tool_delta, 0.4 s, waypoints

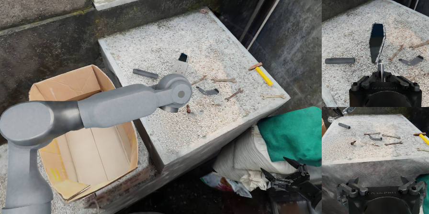R 467 741 181, -32 57 75, 92 -2 40, 102. L 122 712 488, 18 77 61, 96 0 -28, 16. Camera 1103, 7 88 47, 100 -7 0

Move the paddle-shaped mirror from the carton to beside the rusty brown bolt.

L467518568498501503484
